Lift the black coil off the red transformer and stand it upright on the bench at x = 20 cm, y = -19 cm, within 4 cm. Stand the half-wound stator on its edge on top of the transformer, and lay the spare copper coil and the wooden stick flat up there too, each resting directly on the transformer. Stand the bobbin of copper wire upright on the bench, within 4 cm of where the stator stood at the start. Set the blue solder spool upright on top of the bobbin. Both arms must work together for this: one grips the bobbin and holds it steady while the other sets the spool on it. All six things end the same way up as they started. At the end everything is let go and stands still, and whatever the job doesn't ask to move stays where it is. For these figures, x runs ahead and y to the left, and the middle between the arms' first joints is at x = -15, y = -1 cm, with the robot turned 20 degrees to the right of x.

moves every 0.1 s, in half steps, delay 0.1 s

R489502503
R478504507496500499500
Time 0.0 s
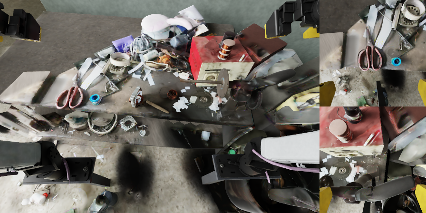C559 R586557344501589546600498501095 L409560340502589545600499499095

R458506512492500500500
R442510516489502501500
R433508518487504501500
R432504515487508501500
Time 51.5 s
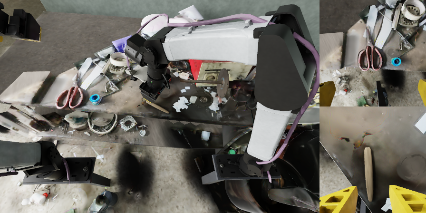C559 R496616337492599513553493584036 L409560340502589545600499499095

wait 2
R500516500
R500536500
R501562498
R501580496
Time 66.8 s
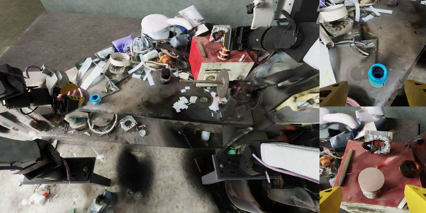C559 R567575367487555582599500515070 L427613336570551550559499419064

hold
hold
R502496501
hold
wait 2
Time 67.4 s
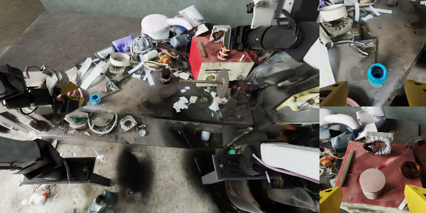C559 R567574367487555583599500516070 L427613336570551550559499419064

hold
hold
R500518506 L507516506
R499532512 L516534510
R496554522 L528556520
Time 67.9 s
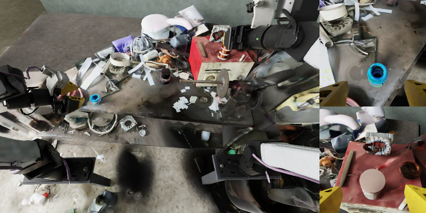C559 R567574368487554583599500516070 L428615336570551550559498419064

R495576528 L533566531
R495572519 L518546536505496505500
R497562518 L506532541508492508500
R497550520 L501524544510492509500
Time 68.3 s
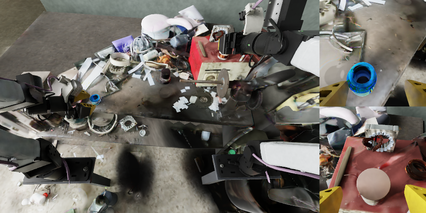C559 R566582371487556582599500516070 L434625336572552546557493418064

R497550520 L502526538508494508500
R498556516 L505524530507494506500
R497544510 L499512527507494506500
R498534508 L498506524507494506500
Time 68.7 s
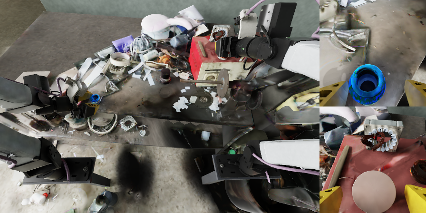C559 R565587374487555582599499516070 L436629338571552547558495419064

R499528504 L496502522507496506500
R500528500 L495502517505496505500
R503530497494504500500 L496502514503496505500
R502532494494504500500 L495502511501496504500
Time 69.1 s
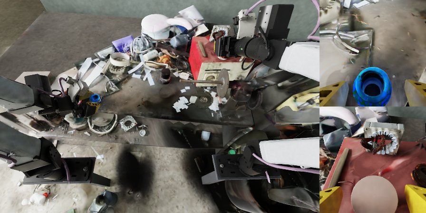C559 R565587375487553584599499516070 L435629340571551549559497419064

R502532494493502502500 L497502510
R502528494494502500500 L498502508
R501516496496502501460 L498502508501498504460
R502504501500500500460 L497502505501498502460
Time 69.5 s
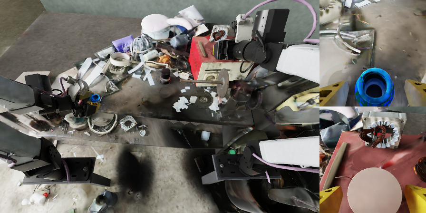C559 R565591374487556582599500515052 L435629340570552549559497420044

R502500501500500500460 L497500503501500502460
R500500500500500500460 L499500502501500502464
R500500500500500500460 L499500502502500501464
R500500500500500500460 L499500502500500500464
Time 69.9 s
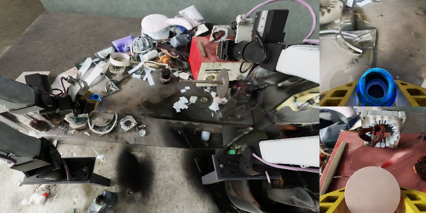C559 R565591374488556582599500515043 L435630341569552550560498420038

R500488500 L500490500
R500476500 L500482500
R500456500 L500462500
R500436500 L499444502
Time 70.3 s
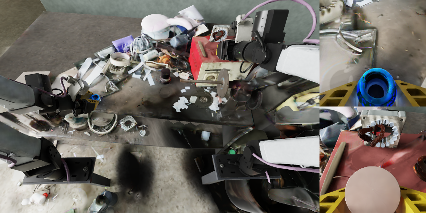C559 R565591374488557581599500515043 L435629340569553549560497420038

R501414502 L498422506
R501398504508500500490 L501414504
R501410504510500501490 L502438499
R500432500510500501490 L503466495
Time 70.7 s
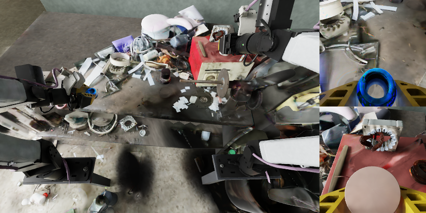C559 R565583375488559580599500515043 L434617342568552552560501420038

R501450496508500500490 L504488493495502497490
R501454498508500500490 L503490497
R501448502512500501490 L501488502
R500444506514500502490 L501486504
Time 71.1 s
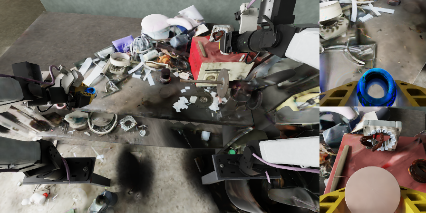C559 R565584373488561578599500515043 L435618340569553549560497420038

R500446506514500502490 L500486506
R501460504512500501490 L500486506
R499484502 L501488504
L502492501
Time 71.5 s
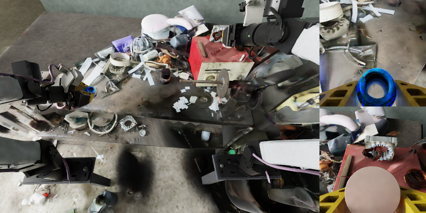C559 R565577374488556582599500515043 L435617341568553550560498420038

R499506502 L502494501
R501506502
R499506502
R499506504
R499506504
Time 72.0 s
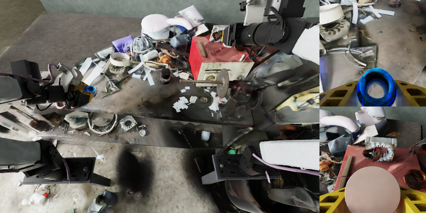C559 R565576374488555582599500515043 L435616341569553550560498420038

R499506502
R498508501
R498510499
R500510500
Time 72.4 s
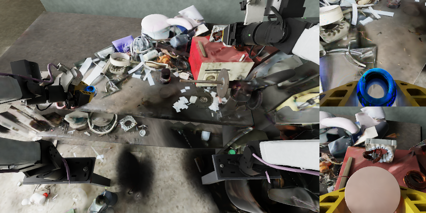C559 R565576374488555583599500515043 L435616341569552550559498420038

R500510500
R477512494498496499490 L502500501500502500490
R453514490498490499490 L504498499500504500490
R429514486498484499490 L509498498498508499490
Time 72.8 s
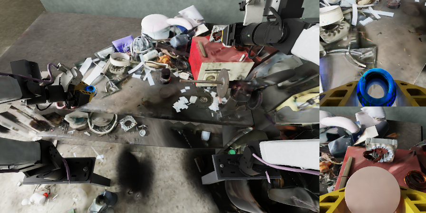C559 R563577374486555582599500517043 L435616341569552550559499419038

R418510483500482500490 L513498497498510499490
R427506485502486501490 L514502495496510499490
R427508485502488501490 L516506494494510498490
R427508487502488501490 L517506492494512498490
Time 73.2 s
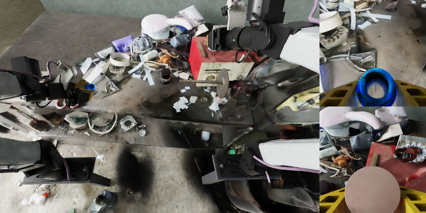C559 R548579371476555580596500529043 L436614342571552547555500417038

R429508488502488501490 L519504492494512498490
R427510487502488501490 L519502492496514499490
R425512487502488501490 L521504491494516498490
R423512488502488501490 L521504491494516498490
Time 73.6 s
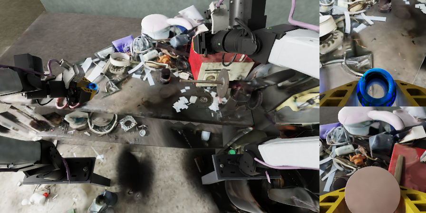C559 R535580369467555577592501539043 L439613342574552543550501413038

R421510487502488501490 L521504489494516498490
R421510487502490501490 L521504489494516498490
R421504487504490501490 L521504489494516498490
R421500487506490502490 L521504489492516498490
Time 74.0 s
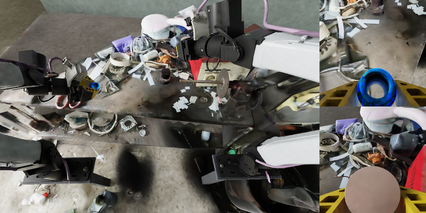C559 R520585365460556573588501548043 L442612342577552537542501409038

R421496487508490502490 L520504489492516498490
R418492489507490504490 L520504489492516498490
R445482498509494504490 L516506488492512498490
R443480495509494504490 L516506486492512498490
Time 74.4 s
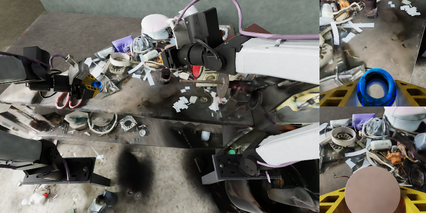C559 R507589361454557568583500556043 L444610342579552531536502407038

R438478492511492505490 L518506486492514498490
R422484484511488505490 L520504489492516498490
R437484488507488506490 L515506489492512498490
R444488485507488506490 L516506486492512498490
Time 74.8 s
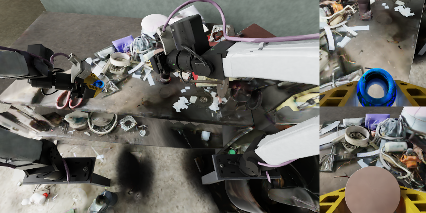C559 R497591356449556565578500562043 L446610342581552526529503404038

R442490478509486506490 L519506484490512497490
R428494469508480508490 L522504487490514497490
R425514456507476506490 L521504489490516497490
R436530452507476504490 L520504487490516497490
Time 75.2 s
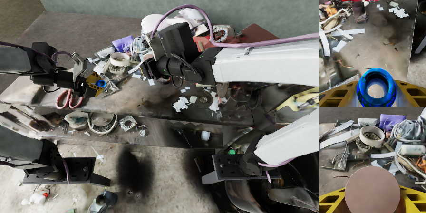C559 R488593352442554561573500569043 L448609342583552521523503403038

R445542450505476503490 L521504485490516497490
R455560457506480502490 L519504482490516497490
R462566465506486502490 L521502483490516497490
R468570473506490502490 L519504482490516497490
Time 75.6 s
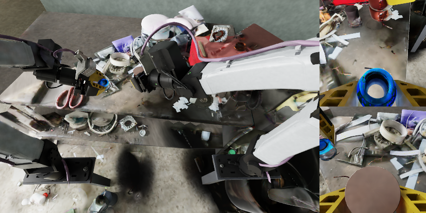C559 R481603345436554555566501576043 L451608342584552515515503401038

R474568481507494504490 L521504483488516497490
R480560491507498504490 L519504482488514499490
R486548496509500506490 L517504482488514499490
R489528501509502506490 L513506483488510499490
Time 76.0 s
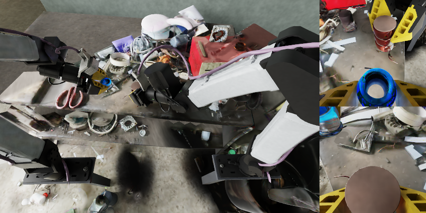C559 R479617341435555552563501578043 L454606342585552509508504400038

R493518504509502506490 L511508482488508499490
R493514504507502506490 L511510482488508499490
R495518503505502503490 L510508484488508499490
R499522502 L508508486488506499490
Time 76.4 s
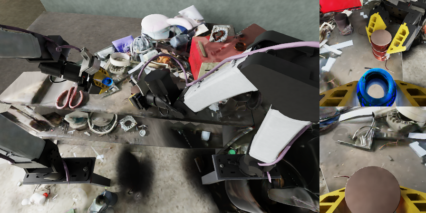C559 R477620341433552553563501578043 L455606342585552505504504400038

R502522501 L508508486488506499490
R502520501 L508510484488506499490
R502520501 L508510486488506499490
R502520501 L506510485486504498490
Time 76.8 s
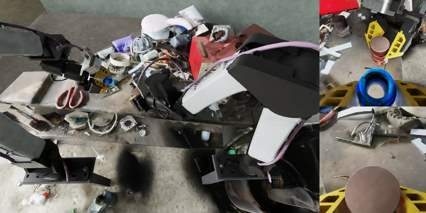C559 R477623341433551553563501578043 L456606342585552503501504400038

R502518499 L506510485486504498490
R502512499 L506510485486502498490
R502508499 L504510485488502499490
R504508499 L504508486490502499490
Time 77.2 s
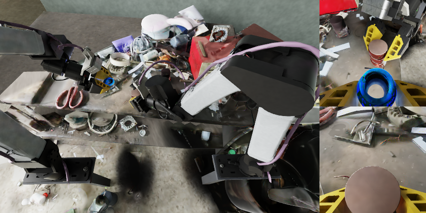C559 R477625342433551554563501578043 L456606341585552501500502400038

R504510499 L503506490492500498490
R505508497 L502504494
R505508497
R505508497
